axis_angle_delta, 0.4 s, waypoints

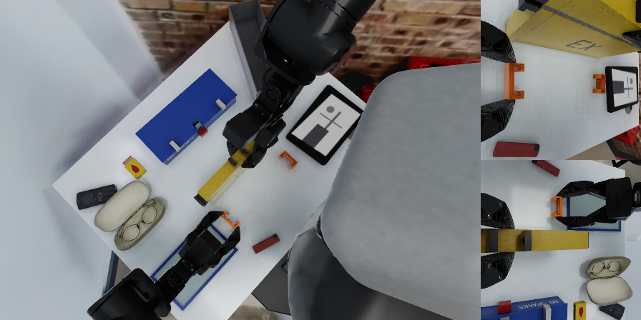R 283 1 145, 0 50 -87, 100 0 0, 30. L 199 127 33, 2 -71 -70, -100 -1 -1, 50. Camera 183 100 854, 13 -14 -98, -72 -69 0

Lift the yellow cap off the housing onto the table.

right position: 0.0 0.0 0.0; rotation: -0.40 0.58 0.71 0.1; gripper: 0.0
left position: 0.1 -0.3 -1.1; rotation: 0.13 0.92 -0.36 1.0; gripper: 0.9
